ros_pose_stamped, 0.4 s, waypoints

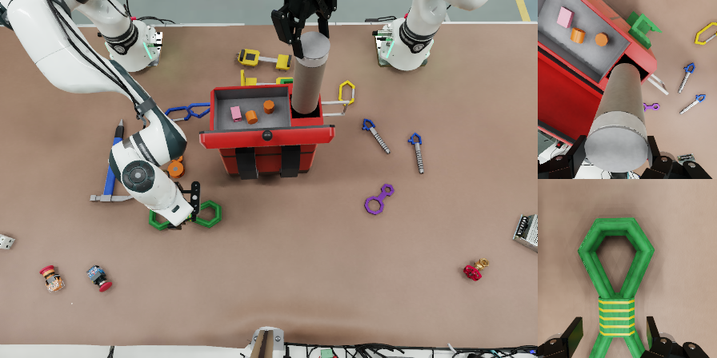R 627 -264 52, -1 0 -100, 100 6 -1, 70. L 402 101 535, 26 22 -94, -68 73 -1, 66. Camera 863 31 1039, -33 -2 -94, -1 100 -2
right_pose: {position: {x: 0.6268, y: -0.2640, z: 0.0522}, orientation: {x: -0.686, y: -0.728, z: 0.001, w: 0.004}}
right_gripper: {position: 0.0696}
left_pose: {position: {x: 0.4021, y: 0.1007, z: 0.5347}, orientation: {x: -0.362, y: 0.916, z: 0.057, w: 0.164}}
left_gripper: {position: 0.0665}

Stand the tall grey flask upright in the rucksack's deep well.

right_pose: {position: {x: 0.6266, y: -0.2640, z: 0.0521}, orientation: {x: -0.686, y: -0.728, z: 0.001, w: 0.004}}
right_gripper: {position: 0.0697}
left_pose: {position: {x: 0.4016, y: 0.1029, z: 0.5244}, orientation: {x: -0.363, y: 0.915, z: 0.057, w: 0.165}}
left_gripper: {position: 0.0265}
